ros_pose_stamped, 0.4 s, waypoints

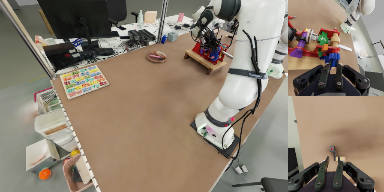R 578 -997 79, -8 -5 -100, 8 100 -5, 35. L 338 16 212, -54 -48 -69, -81 8 58, 20. Camera 4 1086 669, 47 -45 -76, -62 -78 7
right_pose: {position: {x: 0.5779, y: -0.9969, z: 0.0786}, orientation: {x: -0.039, y: -0.998, z: 0.025, w: 0.037}}
right_gripper: {position: 0.0348}
left_pose: {position: {x: 0.3377, y: 0.0165, z: 0.2119}, orientation: {x: 0.678, y: -0.621, z: -0.041, w: 0.391}}
left_gripper: {position: 0.0203}

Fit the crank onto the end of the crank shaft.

right_pose: {position: {x: 0.5809, y: -0.9931, z: 0.0750}, orientation: {x: -0.043, y: -0.999, z: 0.004, w: 0.022}}
left_pose: {position: {x: 0.3377, y: 0.0164, z: 0.2119}, orientation: {x: 0.678, y: -0.621, z: -0.041, w: 0.391}}
left_gripper: {position: 0.0001}
